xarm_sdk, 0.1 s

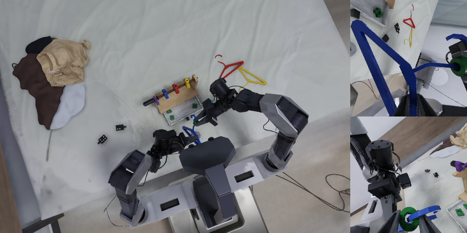R 262 -51 290, -16 87 -48, 83 -15 -54, 23. L 199 -23 246, -2 -94 -34, 33 -33 89, 9. Camera 173 82 1302, 14 -5 -99, -34 -94 0
right.set_servo_cartesian([262.4, -50.5, 289.8, -131.3, -43.8, 41.7])
right.set_gripper_position(210)
left.set_servo_cartesian([198.9, -22.9, 245.5, 111.1, 18.4, 5.9])
left.set_gripper_position(80)

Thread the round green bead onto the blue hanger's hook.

right.set_servo_cartesian([262.4, -50.3, 289.9, -131.3, -43.9, 41.7])
right.set_gripper_position(0)
left.set_servo_cartesian([197.3, -29.6, 264.5, 111.8, 25.0, 8.7])
left.set_gripper_position(0)
